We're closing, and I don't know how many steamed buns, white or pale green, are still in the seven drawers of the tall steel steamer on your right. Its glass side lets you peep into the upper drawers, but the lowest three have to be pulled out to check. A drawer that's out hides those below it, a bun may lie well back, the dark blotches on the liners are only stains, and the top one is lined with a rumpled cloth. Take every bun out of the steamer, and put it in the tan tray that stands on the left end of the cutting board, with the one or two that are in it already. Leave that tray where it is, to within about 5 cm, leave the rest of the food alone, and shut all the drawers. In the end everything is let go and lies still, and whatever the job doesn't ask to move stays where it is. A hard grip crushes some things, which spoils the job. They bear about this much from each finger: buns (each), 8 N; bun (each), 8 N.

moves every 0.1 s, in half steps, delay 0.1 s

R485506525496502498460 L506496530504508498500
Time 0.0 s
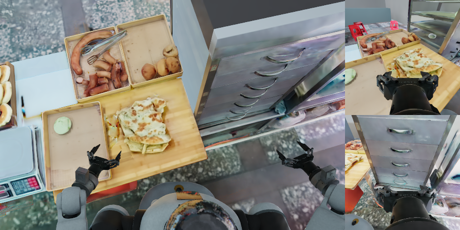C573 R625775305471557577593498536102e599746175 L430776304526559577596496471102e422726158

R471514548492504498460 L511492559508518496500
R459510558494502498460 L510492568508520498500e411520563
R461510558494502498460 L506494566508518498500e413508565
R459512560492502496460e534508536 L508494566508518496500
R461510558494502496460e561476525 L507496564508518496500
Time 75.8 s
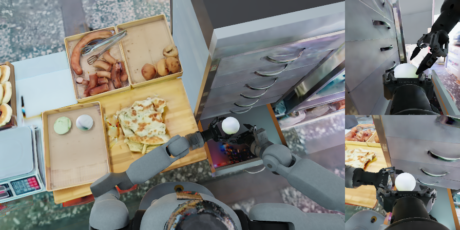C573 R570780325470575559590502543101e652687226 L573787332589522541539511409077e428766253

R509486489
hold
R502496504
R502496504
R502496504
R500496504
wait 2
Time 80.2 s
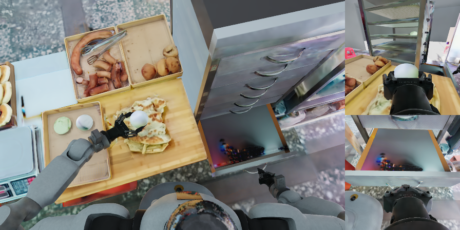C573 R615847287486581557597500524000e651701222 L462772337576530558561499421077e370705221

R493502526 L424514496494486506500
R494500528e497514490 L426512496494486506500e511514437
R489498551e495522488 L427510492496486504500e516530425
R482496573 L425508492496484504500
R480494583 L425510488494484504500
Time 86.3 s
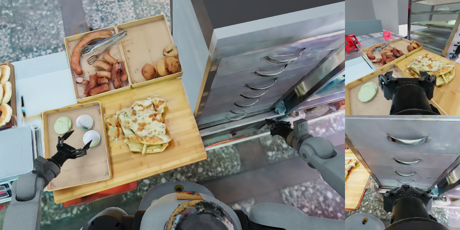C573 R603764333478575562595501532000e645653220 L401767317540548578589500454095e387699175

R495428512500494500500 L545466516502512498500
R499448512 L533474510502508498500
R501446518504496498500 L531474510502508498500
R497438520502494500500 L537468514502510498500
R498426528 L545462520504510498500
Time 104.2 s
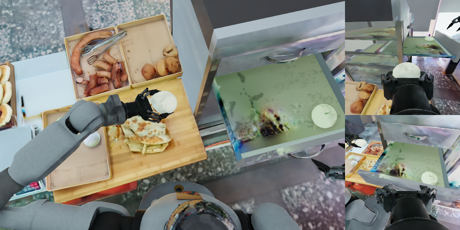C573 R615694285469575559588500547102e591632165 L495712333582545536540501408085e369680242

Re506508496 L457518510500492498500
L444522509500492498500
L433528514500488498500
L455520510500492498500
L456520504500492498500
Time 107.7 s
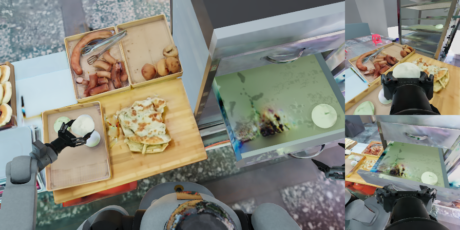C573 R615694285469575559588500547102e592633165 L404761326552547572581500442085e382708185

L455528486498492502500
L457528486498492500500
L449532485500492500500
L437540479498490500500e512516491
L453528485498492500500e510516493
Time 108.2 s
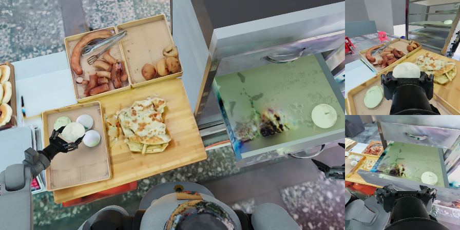C573 R615694285469575559588500547102e592632166 L391770322545549575586500448085e384709183

R515490517494500496500 L457528488500492500500
R532478534486498493500 L451536487500492502500
R540472542481498489500 L441546483500490502500
R532480530488500493500e505448560 L457530488500492500500
R532494532488500493500e504448568 L465538490500494500500
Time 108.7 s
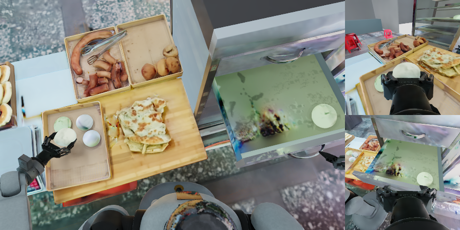C573 R620690291472581551588500548102e597625176 L379779318539550577589500455085e385712182

R542504538481500489500 L466550492500494500500
R549504547479500487500 L461564486498492500500
R534502534488500493500 L471542492
R530508534490500495500e506468570 L486546497
R536514542486500493500e507466588 L496560502
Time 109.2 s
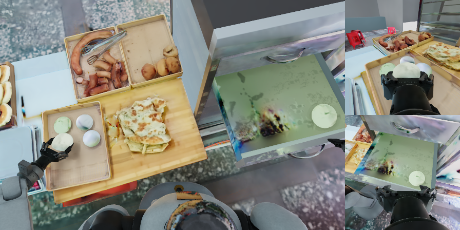C573 R630691300478589540588500548102e601614195 L371792316536550579591500459085e385716185

R540518544483500491500 L498568498
R530512532490498495500 L496550498
R521514527 L496528500
R519516527498500498500e502490542 L496516502
R517518523e498490542 L498512502
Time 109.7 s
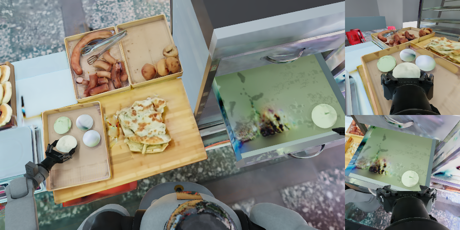C573 R636695309481593532587500549102e603610210 L371803316536550579591499459085e385720189

R515516515 L498510502
R513512513498502498500 L498508502
R511510513 L498506502
R507508512 L500504502
R507506510 L500502500
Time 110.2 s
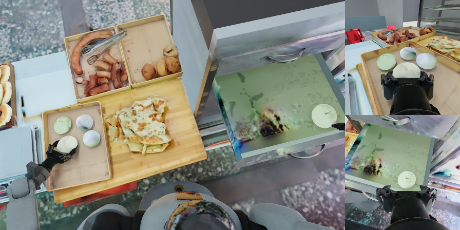C573 R639698312483594531588500548102e604610216 L371805316536550579591499459085e385721190

R507506510 L500502500
R507506510498500498500e495494522 L500504502
R507506510e493494522 L500504502
R506502504
R504498502
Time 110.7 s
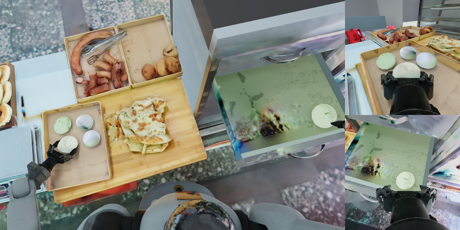C573 R640700314483594530587500549102e604609219 L371806316536550579591499459085e385721190

hold
hold
hold
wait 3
L500500500500500500516
L500500500500500500516
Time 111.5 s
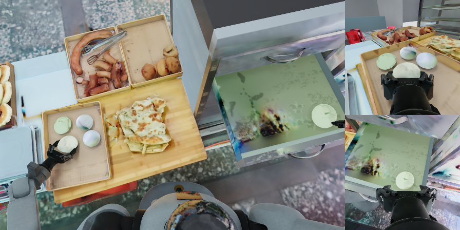C573 R640699314483594530588500548102e604609220 L371806316536550579591500459087e385721190

L500500500500500500512
hold
hold
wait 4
L493476482
L486452467
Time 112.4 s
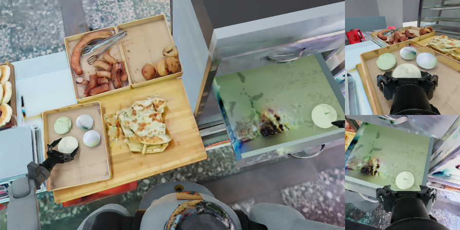C573 R640699314483594530588500548102e604609220 L371805316536550579591500459101e385721189

L486452467
R498520508 L490448472
R495542514 L493438474
R487550513 L493438476
R485548513 L501434488
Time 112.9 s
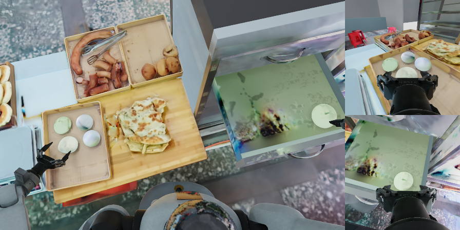C573 R641705317485594530588499548102e606610221 L367790308535550579591500459101e386713181

R487546515 L508430496
R487546511 L512428501
R488532507 L510450499
R488526507 L518464503502504500500
R490526509 L526470505502506498500
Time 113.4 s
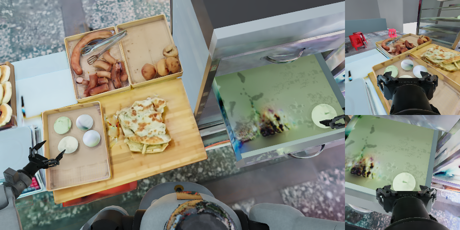C573 R639713319484594530588499548102e609611224 L368777307536550579591500459101e388708177

R490526505 L526472507502506498500
R490520505 L520476505
R492516504 L518482503
R492514502 L514486503500502498500
R492512502 L512488503
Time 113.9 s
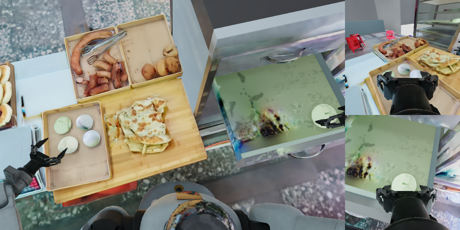C573 R638718321484594530588499548102e611612226 L372771309538548579590500456101e388707175

R492510502 L510490501500504500500
R494510502 L510490503
R494510502 L510490503
R494510502 L510490501
R494508500 L508492502
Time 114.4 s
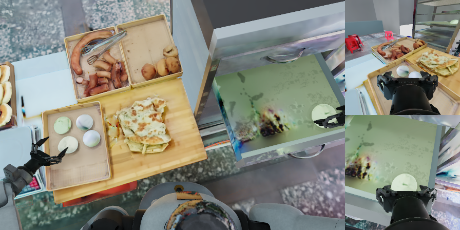C573 R638719321484594530588499548102e611613227 L375768309540548578589500455101e388707175

R494506500 L504496500
R494504500
R494504500
R496502500
R496502498
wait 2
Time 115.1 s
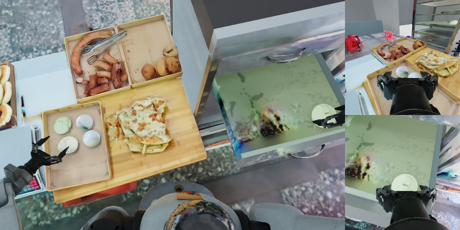C573 R638720322484594530588500548102e612613227 L375768309540548578589500454101e388706175

R498500500500500500495
R500500500500500500495
R500500500500500500495
R500500500500500500495
R500500500500500500495
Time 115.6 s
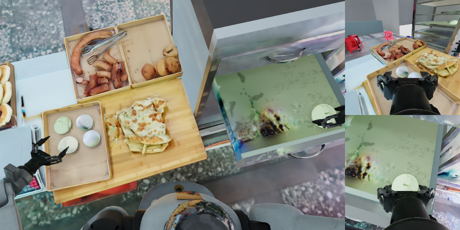C573 R637721321484594530588500548096e612613227 L375768309540548578589500455101e388706175

R500500500500500500495
R500500500500500500495
R500500500500500500495
R500500500500500500495
R500500500500500500495
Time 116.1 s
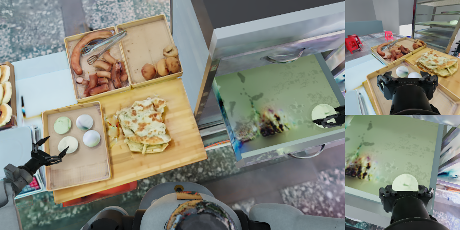C573 R637720321484594530588500548089e612613227 L375768309540548578589500455101e388706175

R500500500500500500495
R500500500500500500495
R500500500500500500509
R500500500500500500495
R500500500500500500495
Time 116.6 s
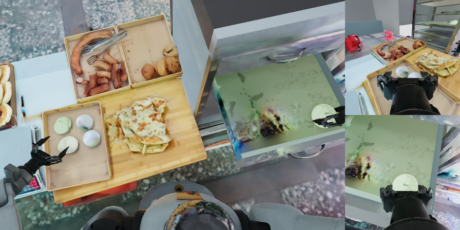C573 R637720321484594530588500548086e612613227 L375768309540548578589500455101e388706175

R500500500500500500495
R500500500500500500509
hold
hold
R496464500 L533476512504506498500
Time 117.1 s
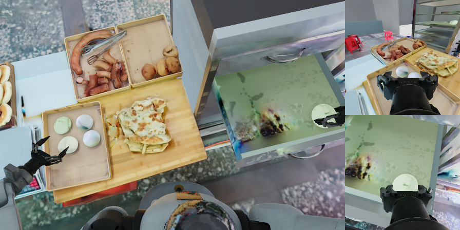C573 R637720321484594530588500548085e611613226 L375768309540548578589500455101e388706175

R490426499 L567452524506512496500
R476400507502498498500 L588438533506516496500
R460394510504496498500 L590438533506518496500
R447424513504494498500 L578446528506514496500
R443454515502492498500 L565454522504512496500
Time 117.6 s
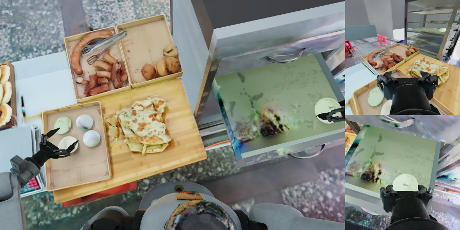C573 R630702322482594530587501550085e603608224 L392756316549543575584498446101e387706176

R439472511500492500500 L557458521504510498500
R437476511500492500500e456480508 L557456523506512498500
R433482512500490498500e453480511 L559456523506512498500
R437488511498490498500 L557458523504510498500
R435488512498490500500 L559458521504510498500
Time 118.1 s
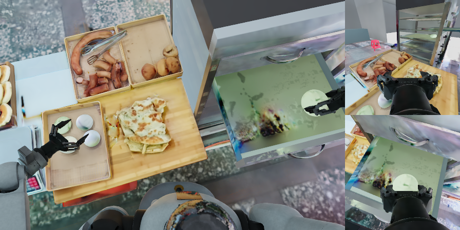C573 R614695325480594529583500556085e594604224 L406745321557539572579498439101e385706180

R433486512500490498500 L559456523506510498500
R433486512500490498500 L557458521506510498500
R433486512500490498500 L557458521504512498500
R433486514500490500500 L559458521504512496500
R435488514500490500500 L557458521504510498500
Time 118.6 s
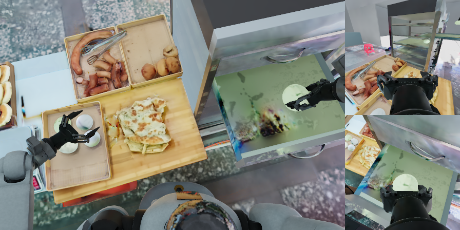C573 R595692329478594527577500564085e588602225 L422733327565535567572498431101e381706186

R462494506 L555460521504510498500
R488498501 L559456521506510498500
L555460521506510498500e484506535
L559460517504510498500
L559458517504510498500
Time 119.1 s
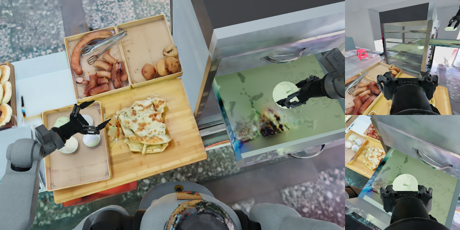C573 R590691330477594526575500566085e586602226 L435724332571531564567498426101e377706194

L559460515504512498500
L559462513504510498500
L561460511504508498500
L560460507502510498500
L560462505502510498500
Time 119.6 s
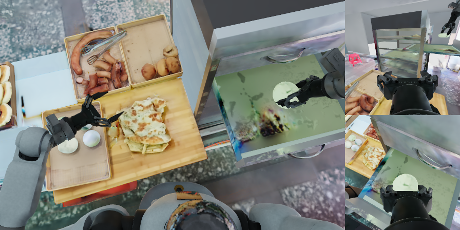C573 R590691330477594526575500566085e586602226 L449714335576527559561499421101e373704203

L560462505504510498500
L562462503504510498500
L562462499502508498500
L562464495502508500500
L562464493504510500500
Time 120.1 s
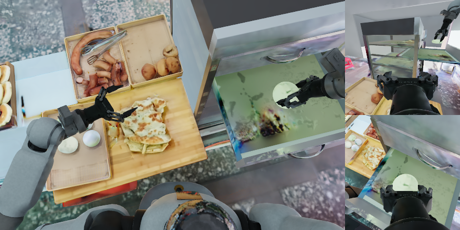C573 R590691330477594526575500566085e586602226 L465704336581525553555499417101e370700213

L562462493504508498500
L562462491502506498500
L563464487502508500500
L563464483502508500500
L561464481502508500500
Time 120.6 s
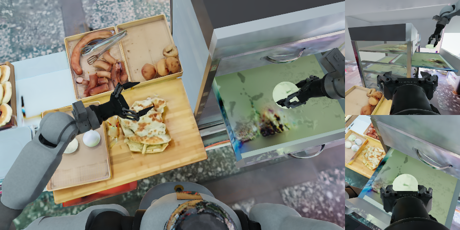C573 R590691330477594526575500566085e586602226 L480695334585522548550499413101e368694223

L561466479502508500500
L561466477502506500500
L561466473502506502500
L560468471502506502500
L561470473502506500500
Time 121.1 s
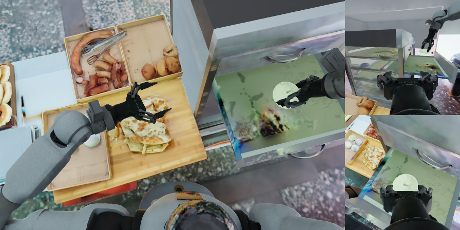C573 R590691330477594526575500566085e586602226 L495686329587522544546499411101e367688232

L561470473502506500500
L561468473502506500500
L563472475502506500500
L565476476
L565478478502504500500
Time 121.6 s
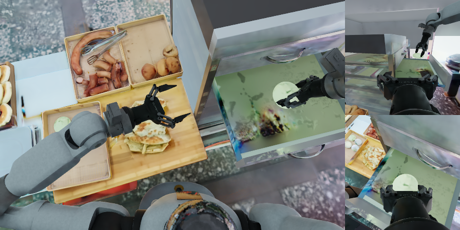C573 R590691330477594526575500566085e586602226 L511679323589521541542499409101e369678243

L569480480504506500500
L569484484
L567488484
L569494486500504500500
L572498490
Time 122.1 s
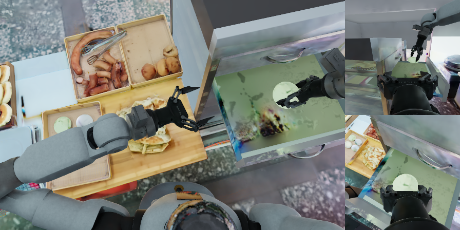C573 R590691330477594526575500566085e586602226 L528675319590521539540500408101e375665258

L570500496
L568502498
L570506502
L568510504
L568512504
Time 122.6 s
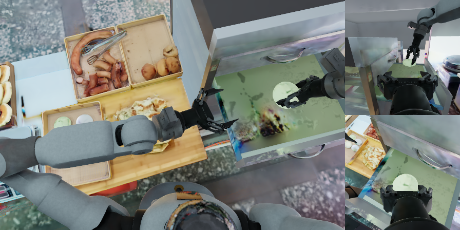C573 R590691330477594526575500566085e586602226 L547676318590521538539500408101e388653274

L566512506
L562512507
L538506508
L530504506
L532504506
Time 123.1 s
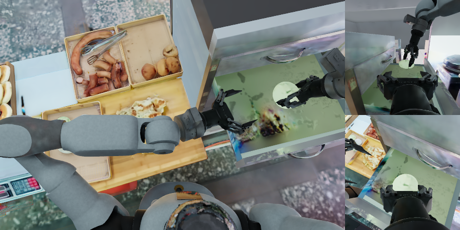C573 R590691330477594526575500566085e586602226 L561679319590521538538500408101e402647286

L534506504
L526502505
L520500505
L516500503
L514502503
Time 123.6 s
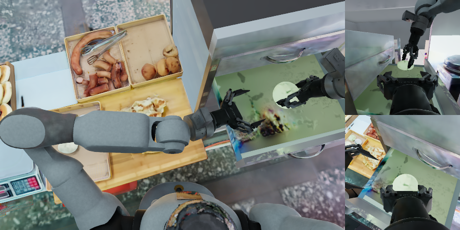C573 R590691330477594526575500566085e586602226 L567681319590521538538500408101e409646291

L514500503
L512500503
L512500503
L512500503
L508498504
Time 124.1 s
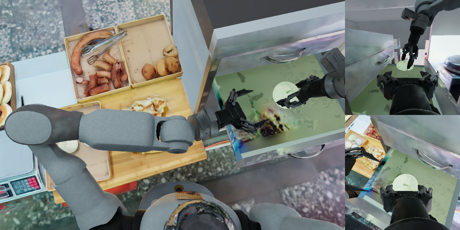C573 R590691330477594526575500566085e586602226 L570682319590521538539500408101e412645293

L502496504
hold
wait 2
L527506513
L553514525
L552516527
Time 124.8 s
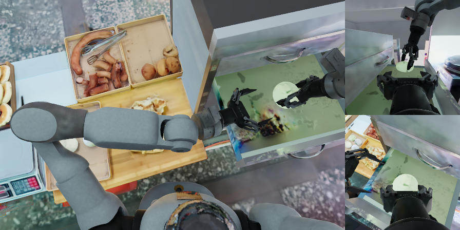C573 R590691330477594526575500566085e586602226 L574682321590521537538500408101e416645295

L550514531
L552514531
L550514527
L527506521
L521506517
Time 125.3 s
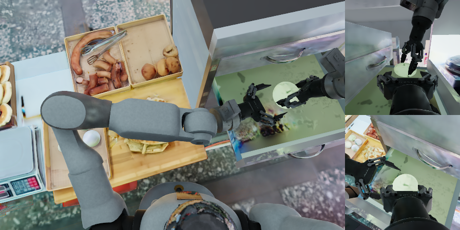C573 R590691330477594526575500566085e586602226 L587686326590521537538500408101e430646302

L525508515
L527508513
L521504511
L515504511
L512504507e513516511
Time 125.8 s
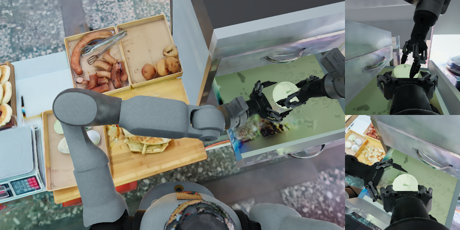C573 R590691330477594526575500566085e586602226 L593687329590521538539500408101e435647305

L512504507e511518511
L512504505
L512502505
L510502505
L506502504
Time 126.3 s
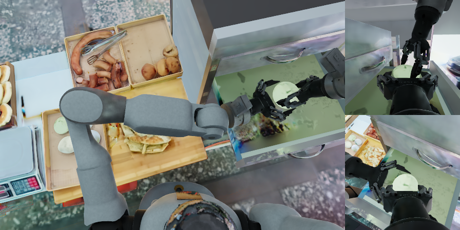C573 R590691330477594526575500566085e586602226 L596688331590521538539500408101e438650306

hold
hold
hold
L500500500500498502495
L500500500500498500495
L500498498502500500495
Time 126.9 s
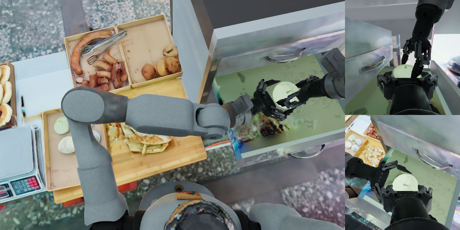C573 R590691330477594526575500566085e586602226 L596688331590521538539500408099e439650306

L500498500502500500495
L500502500500500500495
L500502500500500500495
L500500500500500500495
L500500500500500500495
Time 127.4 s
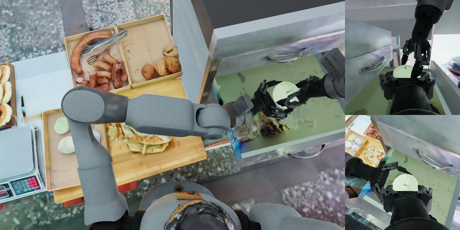C573 R590691330477594526575500566085e586602226 L596688331590521538539500408091e439650306

L500500500500500500495
L500500500500500500495
L500500502500500500495
L500500502500500500495
L498500502500500500495
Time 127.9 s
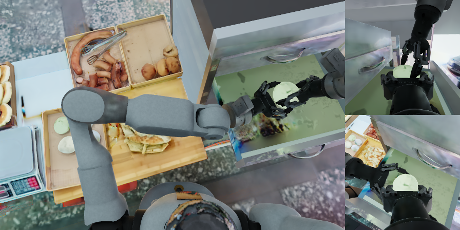C573 R590691330477594526575500566085e586602226 L596688331590521538539500408085e439650306

L498500502500500500495
L500500502500500500509
hold
hold
hold
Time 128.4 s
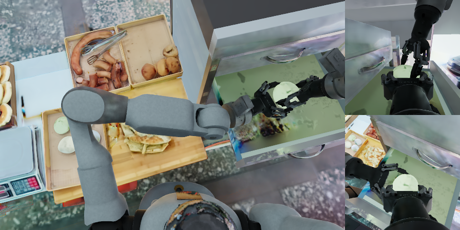C573 R590691330477594526575500566085e586602226 L596688331590521538539500408083e439650306

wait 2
R500500500500500500517
R500500500500500500517
R500500500500500500512
L500498496
hold
